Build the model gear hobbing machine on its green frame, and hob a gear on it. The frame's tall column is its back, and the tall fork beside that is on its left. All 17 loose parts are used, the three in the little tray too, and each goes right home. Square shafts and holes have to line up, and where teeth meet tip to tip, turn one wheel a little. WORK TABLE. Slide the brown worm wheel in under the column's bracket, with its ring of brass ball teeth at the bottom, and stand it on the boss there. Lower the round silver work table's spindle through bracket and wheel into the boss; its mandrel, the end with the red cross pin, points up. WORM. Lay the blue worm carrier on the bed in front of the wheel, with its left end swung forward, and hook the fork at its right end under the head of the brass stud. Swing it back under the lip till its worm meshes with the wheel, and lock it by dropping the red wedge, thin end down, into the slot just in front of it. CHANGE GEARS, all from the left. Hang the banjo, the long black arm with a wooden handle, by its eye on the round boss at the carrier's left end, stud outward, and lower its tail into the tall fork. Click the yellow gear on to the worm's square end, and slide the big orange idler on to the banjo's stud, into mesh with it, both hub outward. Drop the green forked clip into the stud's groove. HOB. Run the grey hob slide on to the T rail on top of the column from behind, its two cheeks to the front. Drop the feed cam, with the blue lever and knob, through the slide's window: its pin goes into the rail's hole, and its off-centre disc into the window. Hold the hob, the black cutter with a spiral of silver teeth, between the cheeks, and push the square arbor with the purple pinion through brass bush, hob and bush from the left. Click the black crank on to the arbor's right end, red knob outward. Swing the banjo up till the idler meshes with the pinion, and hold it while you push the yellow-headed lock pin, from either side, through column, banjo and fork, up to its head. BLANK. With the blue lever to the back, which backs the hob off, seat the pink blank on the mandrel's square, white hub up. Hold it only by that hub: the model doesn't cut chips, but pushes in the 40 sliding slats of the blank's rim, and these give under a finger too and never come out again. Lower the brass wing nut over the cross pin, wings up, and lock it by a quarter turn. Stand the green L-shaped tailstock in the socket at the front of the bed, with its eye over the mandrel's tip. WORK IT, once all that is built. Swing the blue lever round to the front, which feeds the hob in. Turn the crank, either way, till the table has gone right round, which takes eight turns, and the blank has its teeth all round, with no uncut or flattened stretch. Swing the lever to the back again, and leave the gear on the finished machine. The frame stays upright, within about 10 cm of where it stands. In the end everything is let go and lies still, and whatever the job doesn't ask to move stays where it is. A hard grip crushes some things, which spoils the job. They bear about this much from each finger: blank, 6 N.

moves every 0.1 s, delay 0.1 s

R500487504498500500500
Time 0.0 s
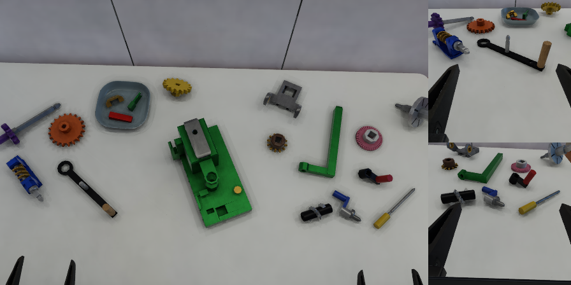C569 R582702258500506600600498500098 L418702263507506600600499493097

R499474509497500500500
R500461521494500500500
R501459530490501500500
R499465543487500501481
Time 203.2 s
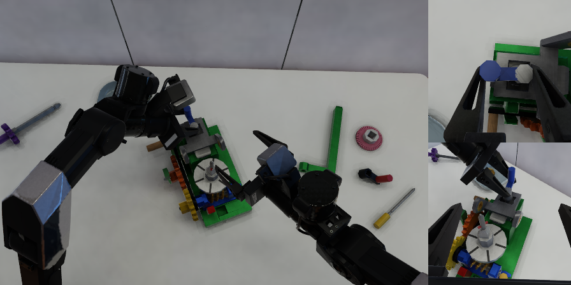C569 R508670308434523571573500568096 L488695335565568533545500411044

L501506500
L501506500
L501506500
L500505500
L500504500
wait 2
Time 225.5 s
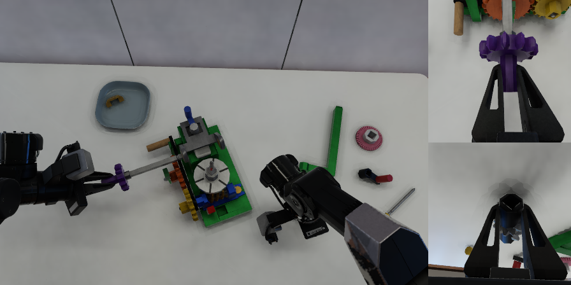C569 R552725290524597509469499595021 L447696301573563527535500406016

R500500500500500500480
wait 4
R500485500
R500471500
R496461504505505503490
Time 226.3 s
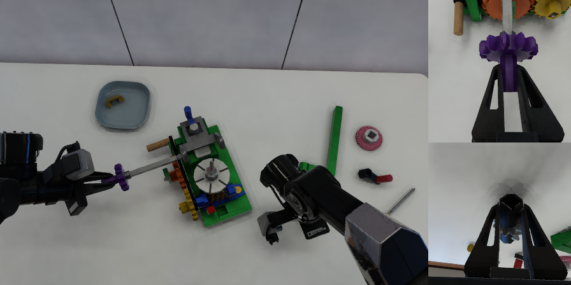C569 R552722289525596507469501595021 L447696301573563527535500406016

R493458506508509506490
R491465507510511508490
R490472507512513510490
R490477505511514511490
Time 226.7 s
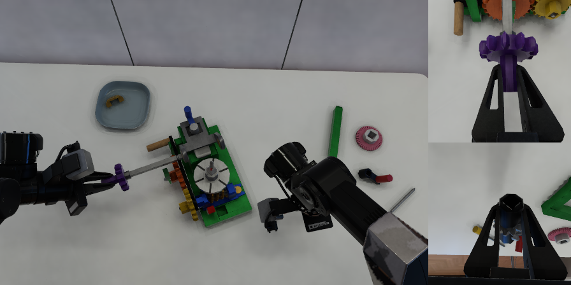C569 R550709292520597514483489598021 L447696301573563527535500406016

R490478505511514511490
R490479505510514511490
R489480505510513511490
R488481505509513512490
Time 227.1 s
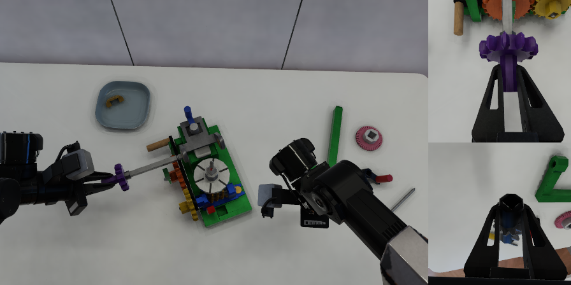C569 R548702294512596523508476597021 L447696301573563527535500406016

R487482505508514512490
R487483505507514512490
R487484506507514512490
R487485506506514513490
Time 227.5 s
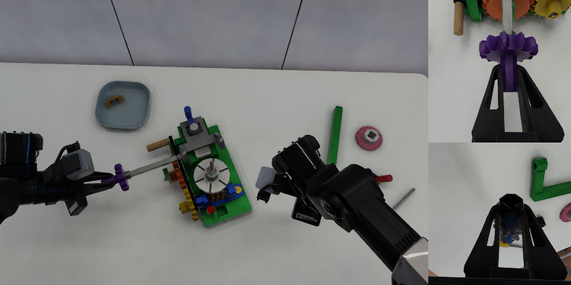C569 R544696296504595532533469589021 L447696301573563527535500406016

R486485505505514513490
R486486505505514513490
R486487506505514513490
R486487505504514513490
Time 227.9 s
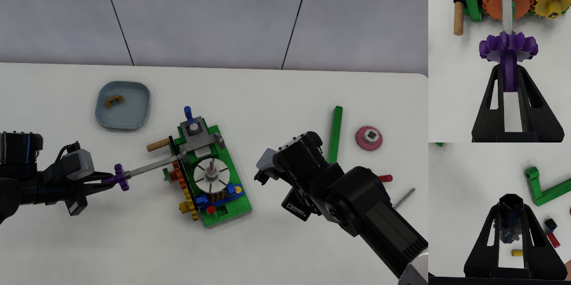C569 R540692299496592538557471577021 L447696301573563527535500406016

R486486505503513513490
R486486506503513513490
R486487506502514514490
R485489506502513514490
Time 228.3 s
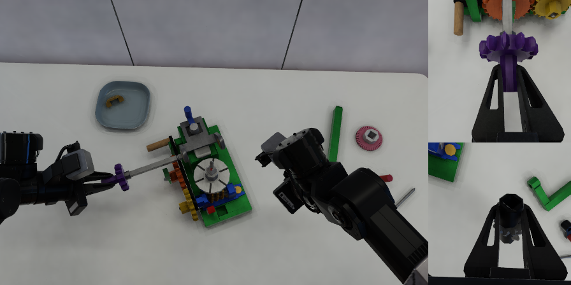C569 R535687302489589544577480560021 L447696301573563527535500406016

R485489506502513513490
R485489505501513514490
R485488505500513514490
R485489505500512514490
